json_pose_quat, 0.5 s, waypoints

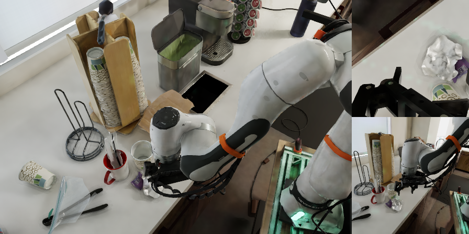R 475 134 141, 4 -2 -100, 81 59 2, 88. Camera 278 530 1026, 23 -57 -79, -93 -38 0
{"arm": {"position": [0.475, 0.134, 0.141], "rotation": [0.025, 0.453, 0.891, -0.001], "gripper": 0.088}}

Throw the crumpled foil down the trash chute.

{"arm": {"position": [0.506, 0.142, 0.111], "rotation": [0.008, 0.517, 0.856, 0.001]}}
